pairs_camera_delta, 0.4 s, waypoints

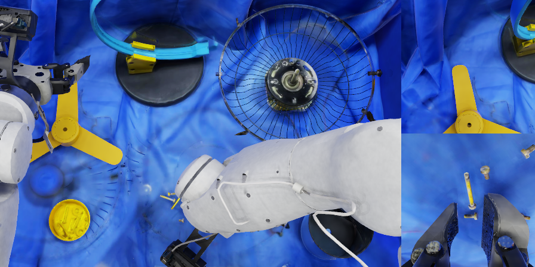R 24 146 994, 0 27 96, -79 -60 17, 20. L -245 -126 882, 9 -60 80, 99 12 -3, 120. Camera 1022, 0 -27 -96

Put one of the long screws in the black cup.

R: position x=+0 y=+5 z=+15 rotation rx=-0.1 ry=+0.0 rz=+0.0 grip=-1
